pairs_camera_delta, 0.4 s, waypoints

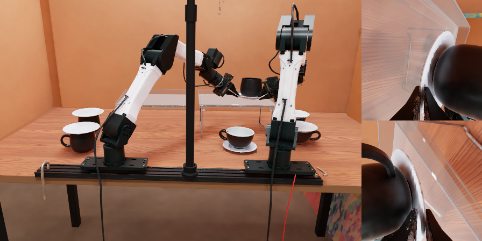R 345 -100 1235, -48 33 81, 32 93 -19, 7. L 244 -114 1272, 78 50 37, 57 -81 -12, 6. Camera 443, 0 -95 -31

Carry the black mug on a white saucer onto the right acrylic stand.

R: position x=+0 y=+7 z=+4 rotation rx=-1.9 ry=-0.3 rz=-0.9 grip=-7 | L: position x=+3 y=+12 z=+6 rotation rx=-1.6 ry=+1.7 rz=+1.6 grip=-6
